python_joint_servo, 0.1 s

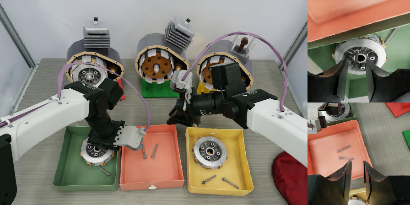R joints 20 97 72 -19 -48 -36, 359 -49 171, 18 86 -47, 98 -21 0, 18. L joints -27 107 81 -61 8 78, 319 160 69, -4 -15 -99, -97 24 0, 31. Camera 4 0 709, 60 1 -80, 2 -100 0
right.servo_j([0.349, 1.692, 1.256, -0.335, -0.845, -0.632])
right.gripper.move(0.018)
left.servo_j([-0.466, 1.873, 1.410, -1.067, 0.145, 1.364])
left.gripper.move(0.031)

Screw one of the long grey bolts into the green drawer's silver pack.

left.gripper.move(0.028)
